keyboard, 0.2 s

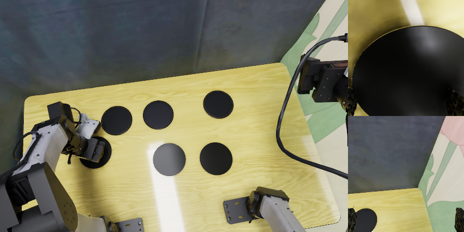R 296 385 250, 7 48 87, 99 -12 -2, 93. L -291 809 157, 4 100 -3, 97 -4 -23, 84. Camera 824, 0 94 34, 100 0 0

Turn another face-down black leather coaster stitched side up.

L> d5 r1 s1 x8
